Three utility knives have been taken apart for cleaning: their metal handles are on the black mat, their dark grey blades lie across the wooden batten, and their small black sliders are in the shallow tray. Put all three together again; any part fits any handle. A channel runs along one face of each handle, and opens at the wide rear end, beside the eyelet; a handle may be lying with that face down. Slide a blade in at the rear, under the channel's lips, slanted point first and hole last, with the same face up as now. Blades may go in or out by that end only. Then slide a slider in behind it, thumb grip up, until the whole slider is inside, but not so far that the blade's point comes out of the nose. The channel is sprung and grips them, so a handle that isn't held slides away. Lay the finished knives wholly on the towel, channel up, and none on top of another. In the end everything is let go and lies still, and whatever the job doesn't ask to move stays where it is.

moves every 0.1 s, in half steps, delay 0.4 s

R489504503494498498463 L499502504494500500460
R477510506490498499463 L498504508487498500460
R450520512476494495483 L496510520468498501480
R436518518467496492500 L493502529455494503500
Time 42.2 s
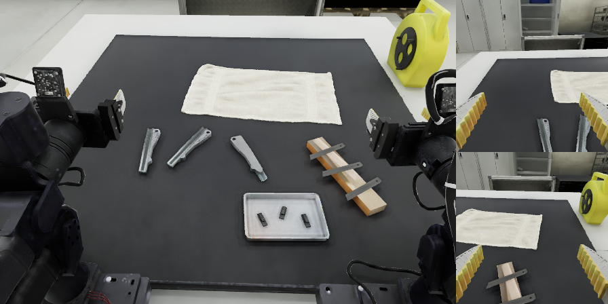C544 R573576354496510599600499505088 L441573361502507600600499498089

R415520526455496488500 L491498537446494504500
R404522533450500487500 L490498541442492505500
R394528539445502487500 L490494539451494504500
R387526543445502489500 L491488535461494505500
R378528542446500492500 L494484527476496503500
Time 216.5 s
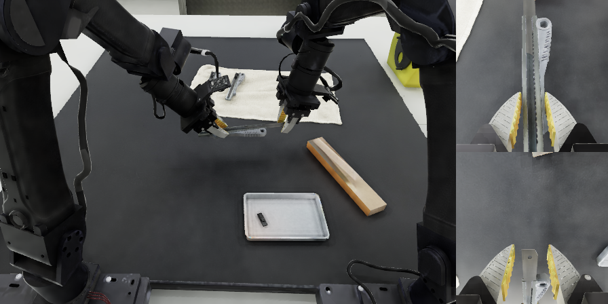C544 R534610385477597496517500401029 L498609381562577514517503402021

R495530517494496498500
R486528504494498498500
R474524504
R462524501
R451524497494500500500
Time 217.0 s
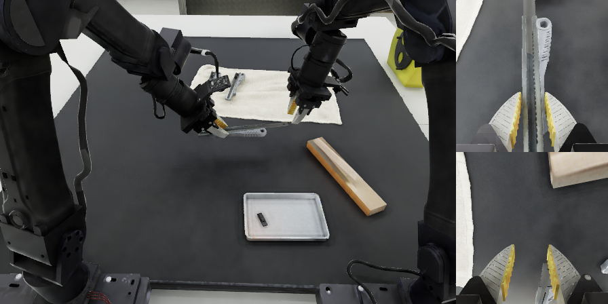C544 R540608391476597498518502402029 L498609382562577514517504402021

R448524499494502500500
R450524499494504500500
R451526497494504500500
R448526499494504498500
R448526499
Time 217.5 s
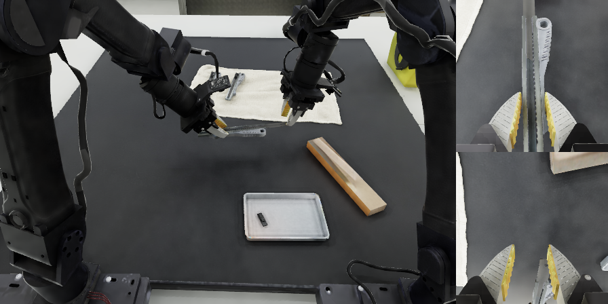C544 R535608390476597497520502402029 L498610382562577514518504402021

R446526498
R456526499496504501500
R465526504496504501500
R477526506496504501500
R481524507
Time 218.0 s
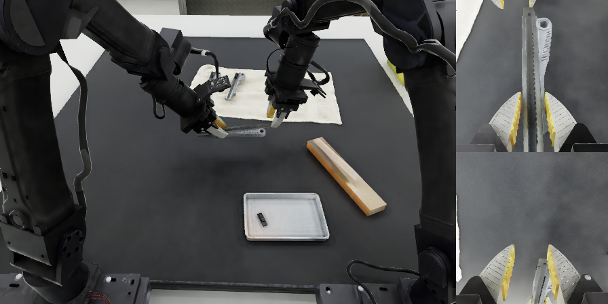C544 R527609388477597496520501402029 L497610382562578514518504402021

R482524505
R482524505
R488522507
R494520506
R525508506
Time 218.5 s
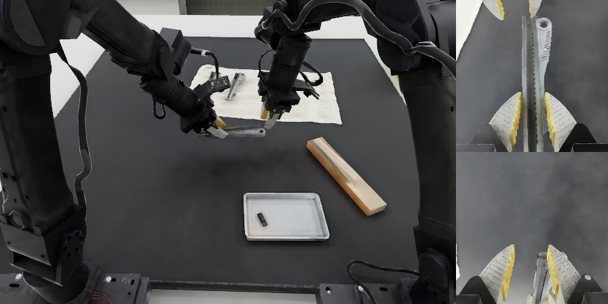C544 R524609388478597497519501402029 L497610382561578514518504402021

R555498506 L504498499
R560494460497498495500 L504498501
R559488411500496487500 L502498501
R530484390506468487500
R499482401514440490500
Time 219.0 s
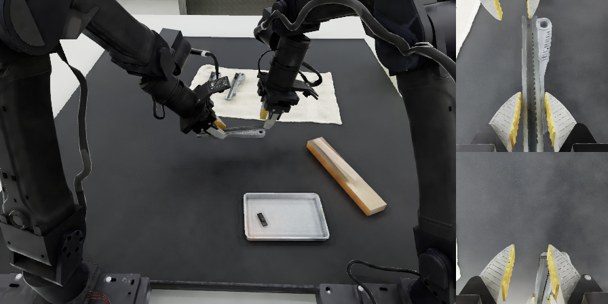C544 R524609389478597497519501402029 L497610382561578514518504402021

R484498416515418492500
R482512421513406491500
R482512428513400491500
R482508430513396491500
R481506432515394492500
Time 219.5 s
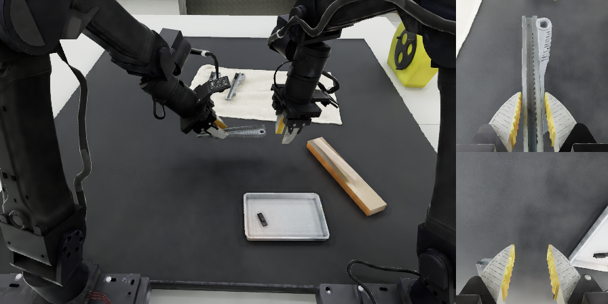C544 R531608372483598494534500406029 L498610381562577514518503402021

R481508432514394494500
R483508432514394494500 L499500502500496500490
R483508432512394493500 L499500502500492500490
R482508436512398493500 L499500502500482500490
R483508438512400493500 L497504497499472502490
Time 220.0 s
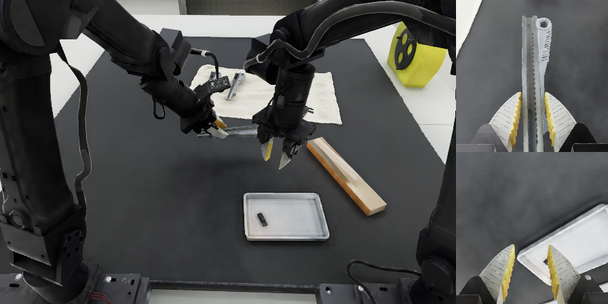C544 R524610357492599493583503444029 L498610381562577514518503402021

R489514448511416493500 L495500496499464504490
R492518458510428495500 L492496500499460504490
R501524477507454496500 L491496503497464503490
R505524489506472495500 L488500505497468503490
R507516496503486497500 L488500505499478504490
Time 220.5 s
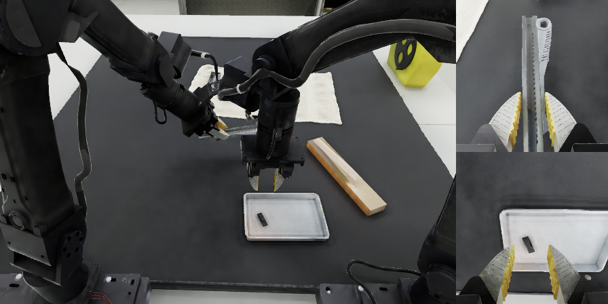C544 R518612343498600496600502507029 L498611382562576519525504403021

R507510498501492496500 L490498505501484504490
R507508496501494496500 L492494506503490505490
R507508496 L494492505503494503490
R507508496 L494492505503494503490
R507508498 L494492505503496503490
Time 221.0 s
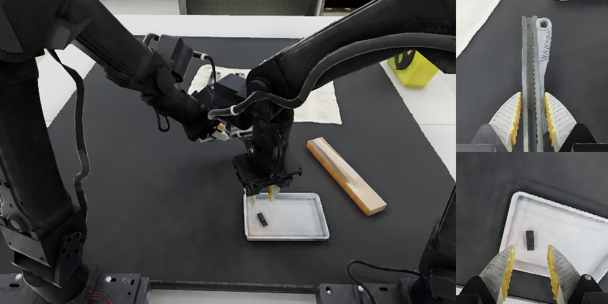C544 R516615340499600500595501530029 L498611381558577528540503408021

R505506497 L497494503
R502504499
hold
hold
hold
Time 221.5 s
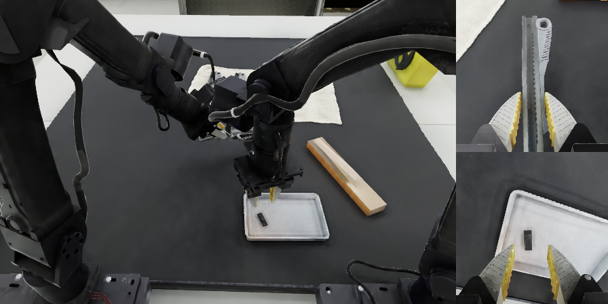C544 R516615339500600500595500532029 L497610382556577530543504410021

hold
R498514499498498499488
R494528500498496499488
R496540499498496499494
R500548494495496496500
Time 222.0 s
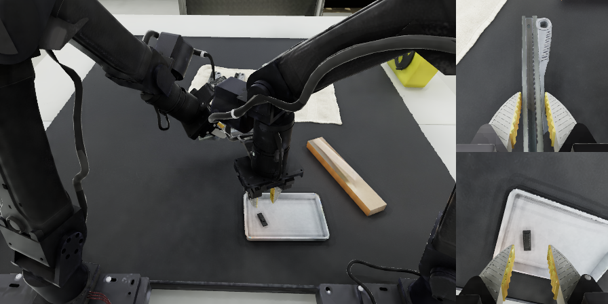C544 R516616339501600500594499533029 L497610382556577531543505410021

R504542493495496496500
R502536494
R504524495
R502514494
R502508494
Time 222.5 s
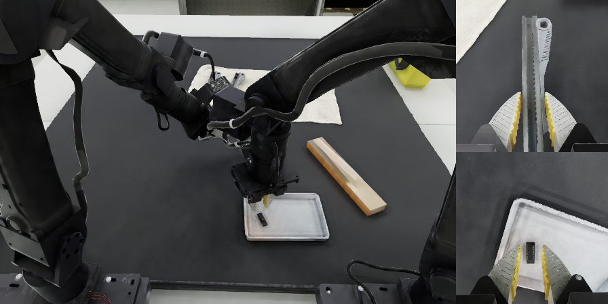C544 R515621340499600501594500535018 L497610382555577530543505410021

R501508496
R501508496
R501508496
R501506496
R501504498
hold
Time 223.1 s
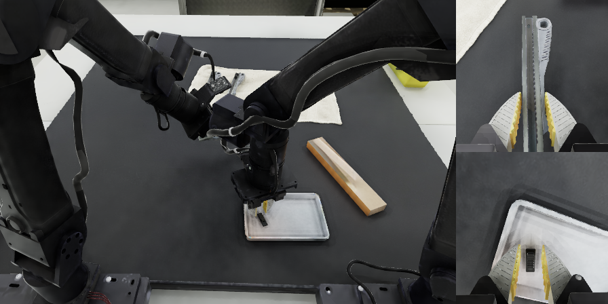C544 R515624340500600501593500536018 L497610382555577530543505410021

hold
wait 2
R500500500500500500481
R500500500500500500482
R500500500500500500493
R502500499500500500495
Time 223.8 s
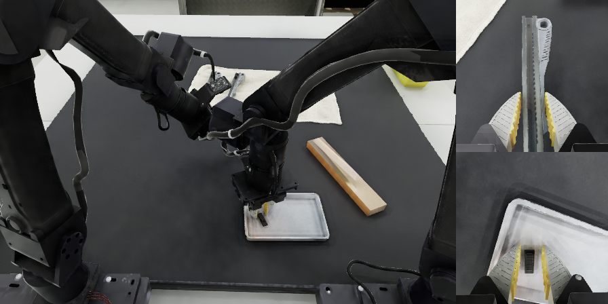C544 R516625340501600500593499536018 L497610382555577530543505410021

R502500499500500500495
R502500499500500500495
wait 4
R502492499
R502482499
R500476500
R498468501
R491470508
R486470512506502506495
R483472514506500506495
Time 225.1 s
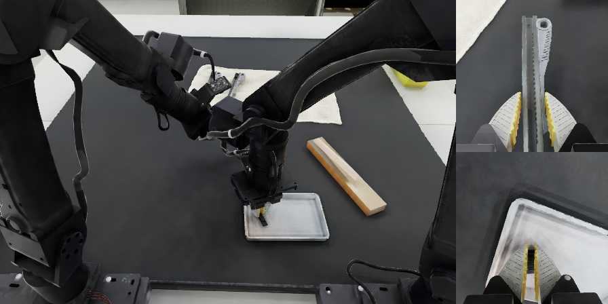C544 R516624339501600499593500536005 L497610382555577530543505410021

R483474514506500506495
R483474516506500508495
R483474516506502508495
R483476516506500506495
R486484510505500506495
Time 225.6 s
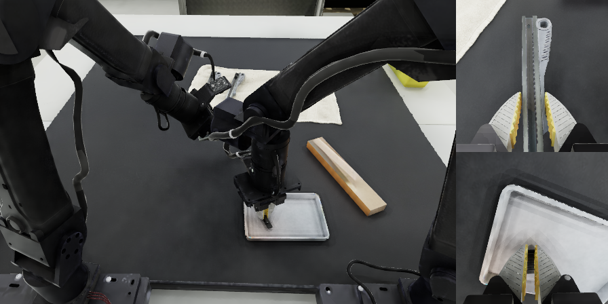C544 R517624338503600497593498536005 L497610382555577530543505410021

R494492506
hold
hold
hold
R499486502
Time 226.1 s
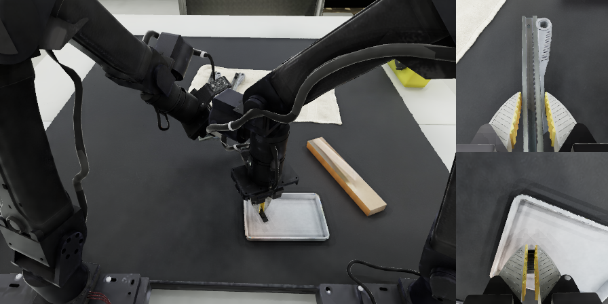C544 R515621339500600500593500536005 L497610382556577530543504410021

R501476502500502500495
R506464529502520501495
R511460552502536501495
R523468589502562501495
R534478609502580501495
R540490621500592500495
R545502618495596496495
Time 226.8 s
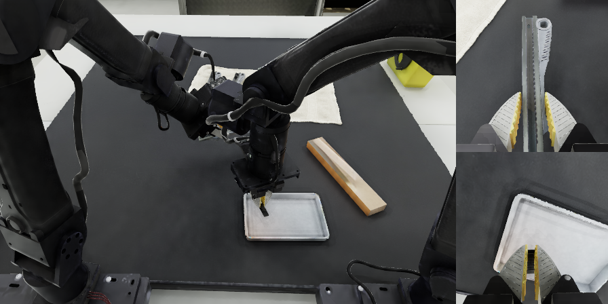C544 R515616341500600500594500533005 L497610382556577530543504410021

R545504618493600496495
R545504620495602496495
R545506620495602496495
R545506620495602496495
R540510608497594497495
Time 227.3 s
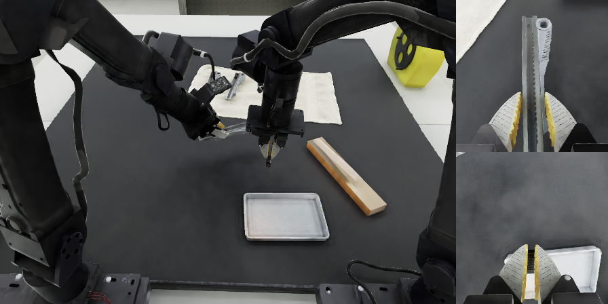C544 R523608365498600503598503481005 L497610382556577530543504410021

R537514599497588497495
R512526564495572496495
R488538540495558496495
R481544509493538496495
R479544494493524496495
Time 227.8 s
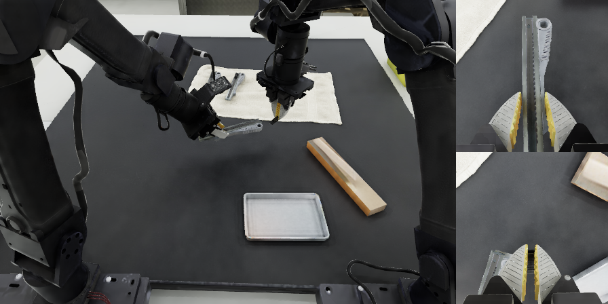C544 R531603390499600503569503428005 L497610382556577530543504410021

R485538489493512496495
R493536489492508493495
R500536492492506493495
R501536496494504494495
R501536496494502494495
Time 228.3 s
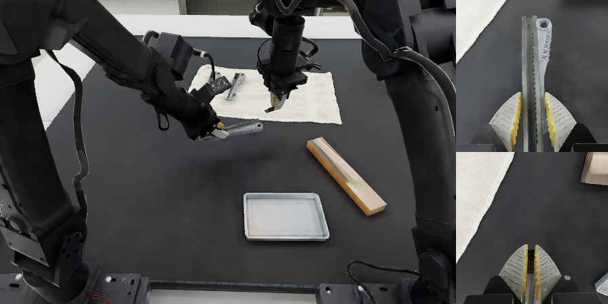C544 R530603396498600504546504411005 L497610382556577530543504410021

R502536494494502494495
R502530494493502496495
R501516496
R501506498
hold
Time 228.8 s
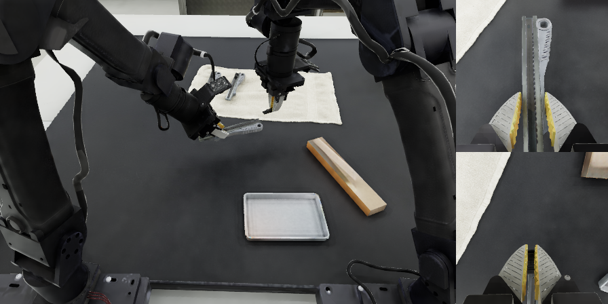C544 R529605396499600503544503410005 L497610382556577530543504410021

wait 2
R496500499
R492500498
R489500496
R485500493
R489500496
R489500496
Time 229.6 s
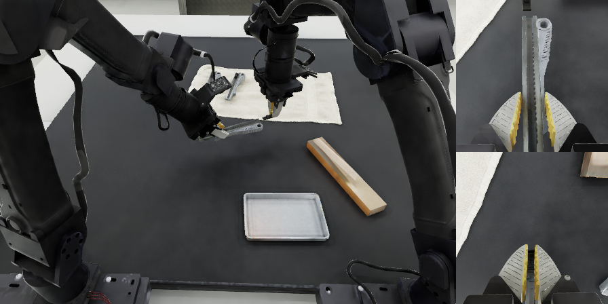C544 R529608395501600501543500410005 L497610382556577530543504410021

R489500496
R490500497
R489500495
R485500493
R487500494
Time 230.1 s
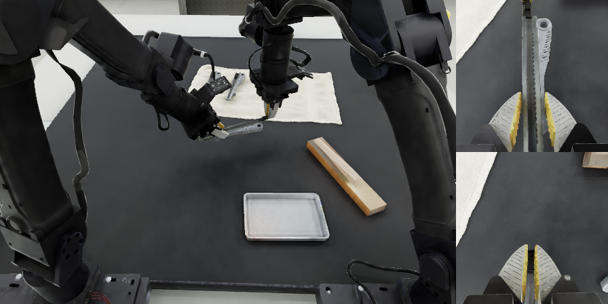C544 R526608394501600501543500410005 L497610382556577530543504410021

R486500491
R482500490498498506495
R484500491
R485498489496498505495
R483498486496500507495
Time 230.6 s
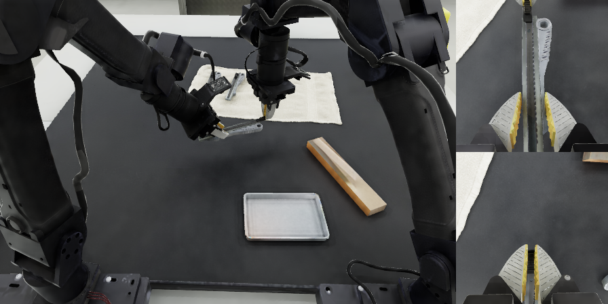C544 R525608393502600501543500410005 L497610382555578530543504410021

R485498489496500507495
R486498491496500505495
R490498493496500505495
R489498495498500506495
R491498495498500506495
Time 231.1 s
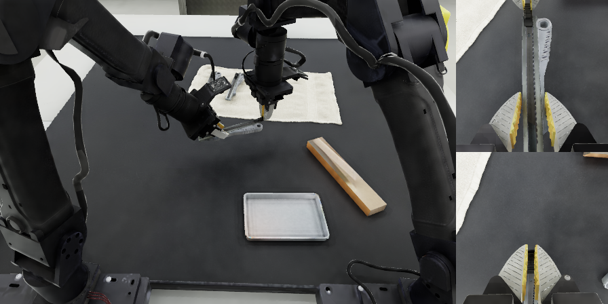C544 R524608393502600501544500410005 L497610382555578530543504410021

R491498495496500505495
R492498493
R491498495
R492500498
R492500498
R494500498
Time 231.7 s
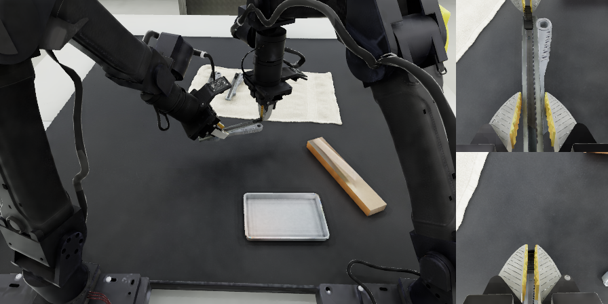C544 R523608392501600500543500410005 L497610382556577530543504410021

R494500498
hold
hold
hold
hold
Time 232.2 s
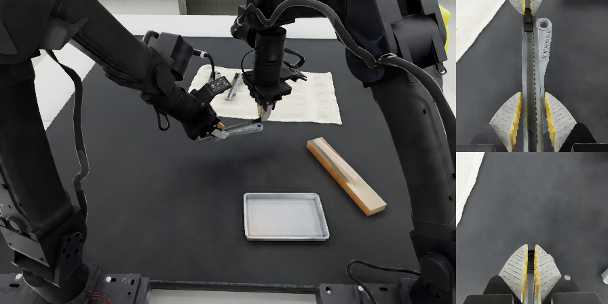C544 R522608392500600499543500410005 L497610382556577530543504410021

R499500502502498501514
R500500500502498501514
R502500499501498498511
R506500500
R511500504
R511500505
R517498507
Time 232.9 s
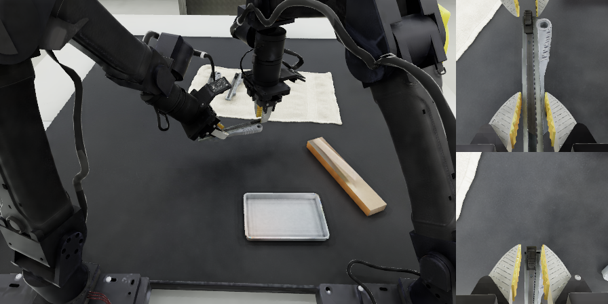C544 R521608391498600498543500410018 L497610382555578530543504410021

R523498507503502497500
R528496511504502495500
R537494509502504492500
R535496509502504492500
R531496507502504494500
R524496505
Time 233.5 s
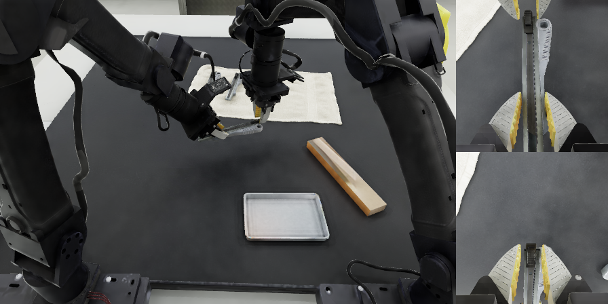C544 R521608391498600498544500410018 L497610382555578530543504410021

R520496502
R518496501
R518496503
R516496501
R510494501
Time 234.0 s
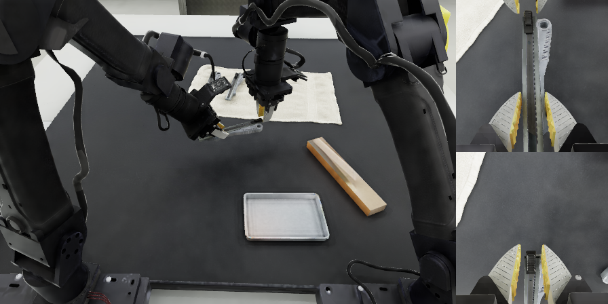C544 R523608392499600499544500410018 L497610382555577530543504410021

R504494499
R500492500
R500492500
R499490502
R498490501
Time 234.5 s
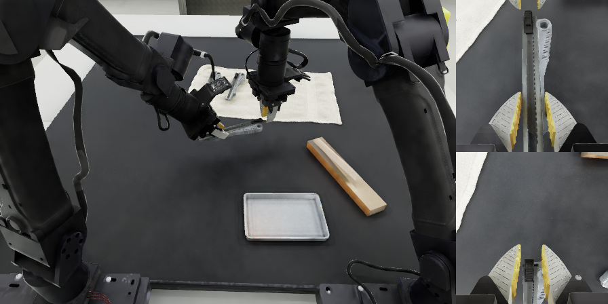C544 R525608392500600499543499410018 L497610382556577530543504410021

R498492501
R498494501
hold
hold
hold
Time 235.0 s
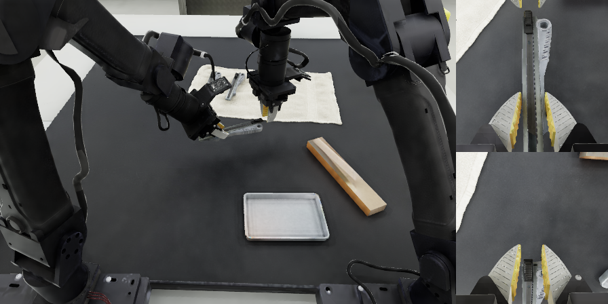C544 R525608392501600499543499410018 L497610382556577530543504410021

R499500502500500500482
R499500502500500500482
R499500502500500500495
hold
hold
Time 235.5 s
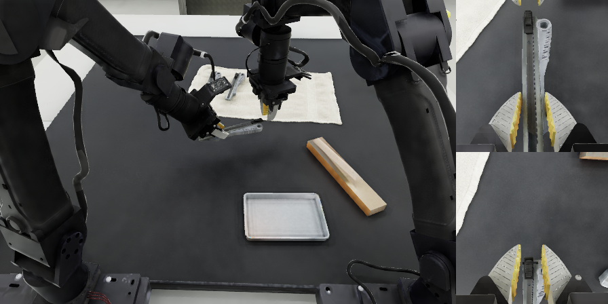C544 R525607392500600500543500410011 L497610382556577530543504410021

hold
R498500501
R496500501
R489500496
R481502492502498501500
R474502490
R469502484501500502500
R467504484
R469504484
R471504485
R473504485
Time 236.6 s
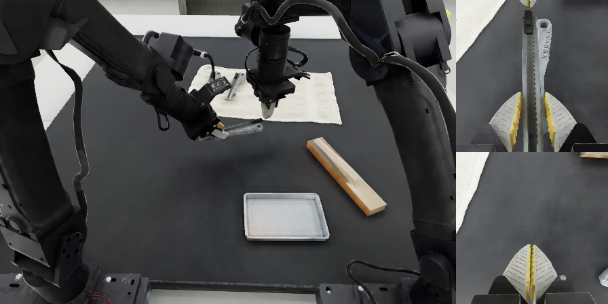C544 R524607392500600500543500410000 L497610382556577530543504410021

R477504487
R481504488498500506500
R483504488
R489502488
R494500492
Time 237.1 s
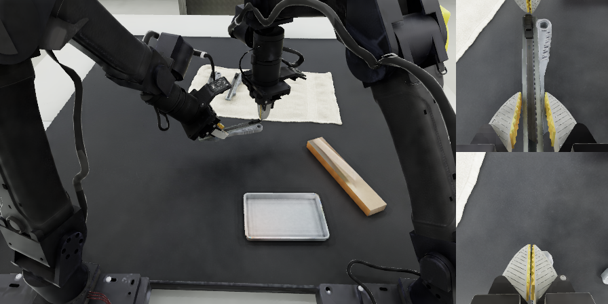C544 R522607391502600501543500410000 L497610382555578530543504410021

R497498495
hold
hold
hold
hold
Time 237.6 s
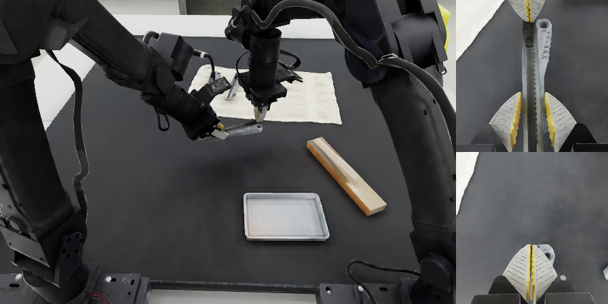C544 R520608390500600501543501410000 L497610382555578530543504410021

R510494503500500500540
R517488507500500500540
R543472511500494500536
R568460519501488498513
R594458500503464497506 L499500502
R611464480506442495500 L501500504500498500490
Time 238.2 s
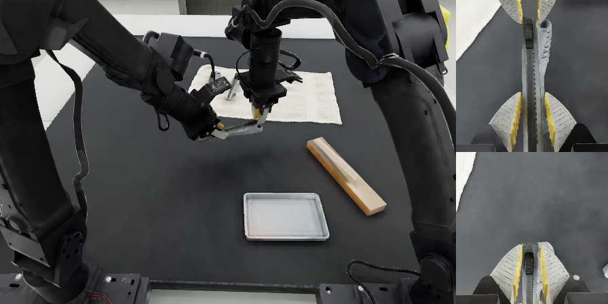C544 R520608390499600500543501410016 L497610382556578530543504410021

R616470456504420495500 L508502523500488500490
R615474452504408495500 L515506540500480500490
R616480450504402493500 L525512575498462501490
R613484451504402493500 L529528597493450504490
R601488456502408492500 L530534620490434505490
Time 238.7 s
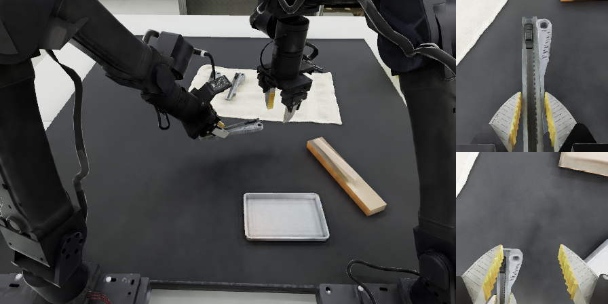C544 R532600386497600498557500418051 L497609383556577531543505410021

R593490464502416492500 L531534633490426505490
R578494471500428492500 L529532643493420504490
R570498477500438492500 L526532646494416505490
R555500485500454492500 L522536641494414505490
R545504489499468491500 L519536637494414505490
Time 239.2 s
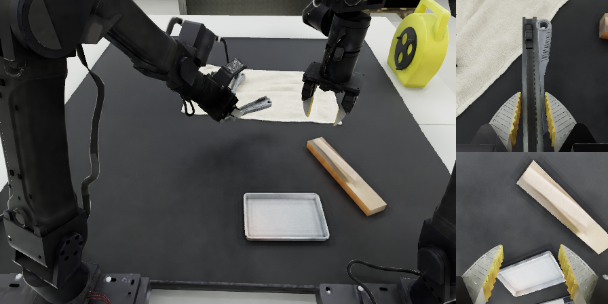C544 R551594375496600499591503459051 L506608401550574544562505421021

R533506495499480491500 L513534623497422503490
R530508499499488491500 L505530612501428504490
R527508500499494491500 L497538585503442505490
R527506502499498491500 L493548565503452505490
R526506504499500491500 L486564538500464506490
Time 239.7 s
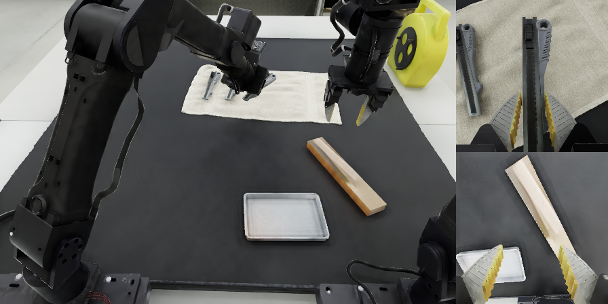C544 R558592371496600501599504487051 L517610426530576558587503451021

R526506504499500491500 L483576520500474508490
R520506504498500493500 L481572507499482510490
R512506502 L483564501499486510490
R506506502 L485544502501490509490
R502506501 L487532500501490509490
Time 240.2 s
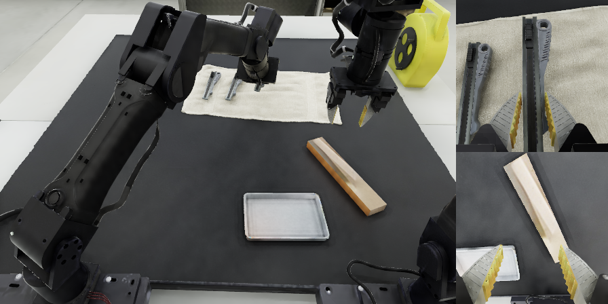C544 R559593370497600501600503492051 L521615444512576564598501480021

R499506502 L486530498500492508490
R499506502 L485532495499492510490
R499504502 L485532495499492510490
L485534495499492510490
R499498504 L487532496498492508490
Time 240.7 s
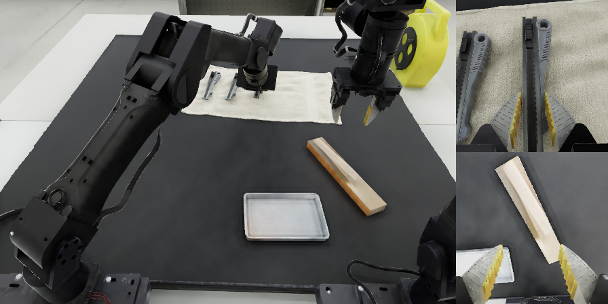C544 R561593371500600501600500493051 L521620445510576565599501484021

R497498503 L489528495498494506490
R497498503 L492514498
R497498503 L494506498
R499496504 L495506496
R499496504 L497508497
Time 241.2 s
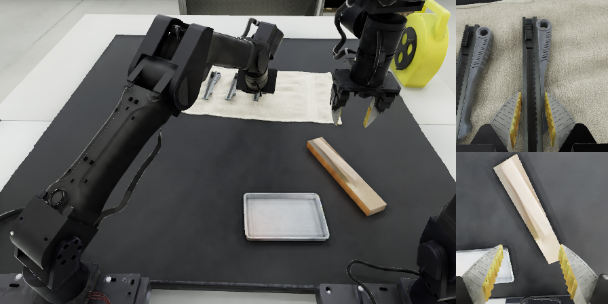C544 R561594370500600500600500492051 L520622445507576565599504486021

R499498502 L497506497
L499504498
L499504498
L499504498
L499504498
